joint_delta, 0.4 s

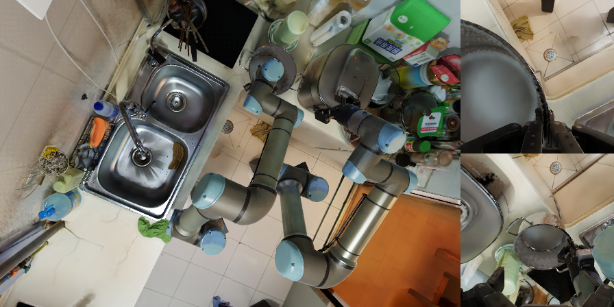R joints 45 -127 111 -96 -71 -41, 373 -323 618, 47 -1 -88, -1 100 -1, 88. L joints 40 -57 79 -115 -92 -59, 552 -196 314, 0 -4 -100, -17 98 -4, 7. Camera 478 213 1555, -14 -15 -98, -39 -90 19

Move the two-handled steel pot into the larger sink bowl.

L501496500500500500494
